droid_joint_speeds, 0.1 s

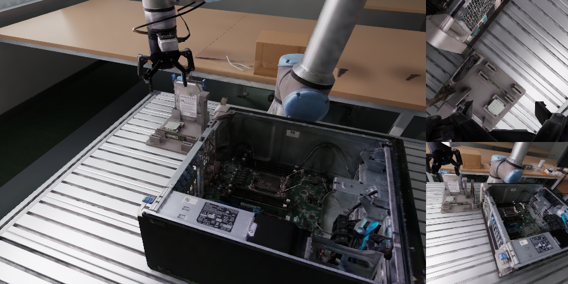R joints 17 -102 121 -108 -90 67, 238 -322 197, 0 3 -100, 65 -76 -2, 90. Camera 960 83 604, -76 -28 -59, -35 94 1

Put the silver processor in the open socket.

[-0.29, -0.01, 0.06, -0.07, -0.01, 0.72, 0.00]
